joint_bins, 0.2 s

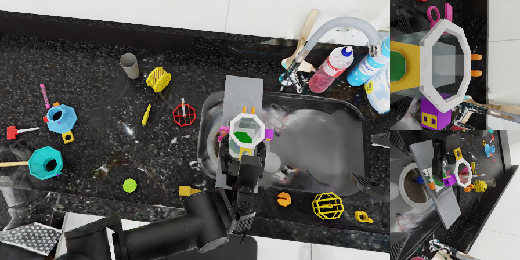R joints 3 -102 44 -107 -60 -27 29, 360 -310 211, 41 71 -57, 87 -49 1, 102. L joints -15 11 -71 -84 35 -3 65, 419 -62 62, 91 -1 -42, -1 -100 1, 78. Camera 160 48 884, 31 4 -95, 12 -99 0

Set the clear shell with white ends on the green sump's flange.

128 128 128 128 128 128 128 255 127 128 128 129 128 128 128 152
